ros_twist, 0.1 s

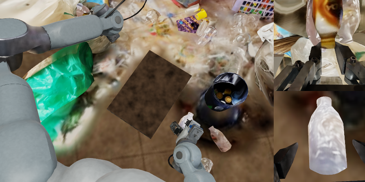R 367 -59 40, 48 10 -87, -3 -99 -13, 89. L 563 558 238, 28 66 -70, -94 33 -7, 20. Camera 113 52 1189, 25 14 -96, 48 -88 0

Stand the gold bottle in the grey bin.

right_twist: {linear: {x: 0.009, y: 0.009, z: -0.030}, angular: {x: 0.00, y: 0.00, z: 0.00}}
right_gripper: {position: 0.088}
left_twist: {linear: {x: 0.005, y: 0.011, z: -0.019}, angular: {x: 0.00, y: 0.00, z: 0.00}}
left_gripper: {position: 0.000}
